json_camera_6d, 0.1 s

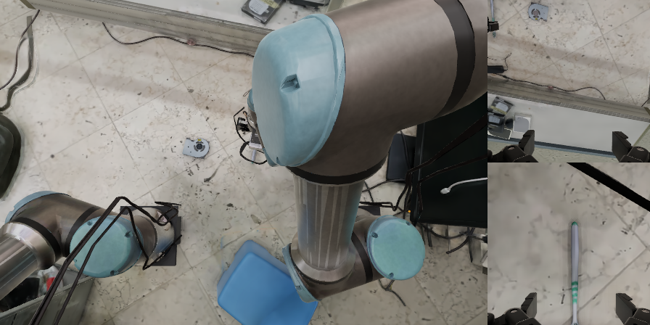R 50 -98 906, 1 17 99, -98 -19 4, 88. L -332 -245 363, 2 -34 94, -100 -1 1, 88. Camera 941, -2 -17 -99
{"right": {"position": [0.050, -0.098, 0.906], "rotation": [-0.196, 0.967, -0.161, -0.981, -0.192, 0.040], "gripper": 0.088}, "left": {"position": [-0.332, -0.245, 0.363], "rotation": [-0.001, 0.940, 0.341, -1.000, -0.007, 0.014], "gripper": 0.088}}

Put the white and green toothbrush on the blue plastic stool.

{"right": {"position": [0.047, -0.085, 0.913], "rotation": [-0.197, 0.966, -0.166, -0.980, -0.192, 0.048], "gripper": 0.088}, "left": {"position": [-0.332, -0.245, 0.363], "rotation": [-0.001, 0.940, 0.341, -1.000, -0.007, 0.014], "gripper": 0.088}}
